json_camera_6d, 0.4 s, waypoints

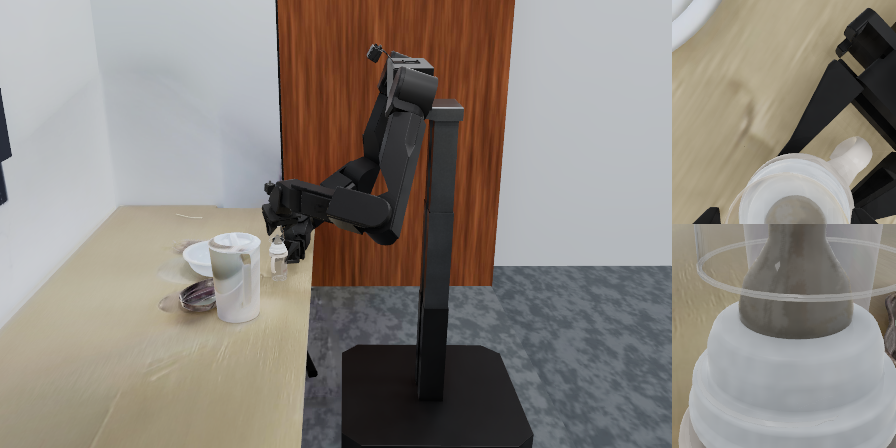R -170 107 1992, -28 37 -88, -96 -9 27, 39. L -178 19 1956, -27 66 70, 85 -17 49, 41. Base. Camera 846, 0 -94 -34
{"right": {"position": [-0.170, 0.107, 1.992], "rotation": [-0.016, -0.924, -0.383, -0.960, -0.094, 0.265], "gripper": 0.039}, "left": {"position": [-0.178, 0.019, 1.956], "rotation": [-0.445, -0.730, 0.519, 0.853, -0.170, 0.493], "gripper": 0.041}, "base": [0.000, 0.000, 0.000]}

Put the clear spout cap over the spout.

{"right": {"position": [-0.170, 0.107, 1.992], "rotation": [-0.016, -0.922, -0.387, -0.958, -0.098, 0.271], "gripper": 0.028}, "left": {"position": [-0.176, 0.022, 1.958], "rotation": [-0.443, -0.734, 0.514, 0.852, -0.167, 0.496], "gripper": 0.031}, "base": [0.000, 0.000, 0.001]}
